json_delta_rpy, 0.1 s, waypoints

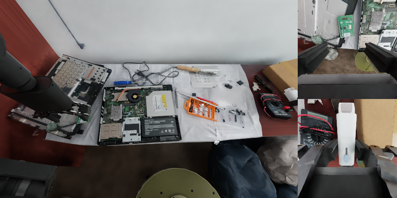R 462 -512 59, 21 -3 -98, 8 -100 4, 36. L 404 423 131, -1 1 -100, 1 -100 -1, 78. Camera 240 184 555, 48 -5 -88, -6 -100 2

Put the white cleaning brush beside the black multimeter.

{"right": {"position": {"x": 0.1, "y": 2.0, "z": -17.1}, "rotation": {"roll": 0.0, "pitch": 0.0, "yaw": 0.1}, "grip": 0.25}, "left": {"position": {"x": -0.1, "y": 0.1, "z": 0.0}}}
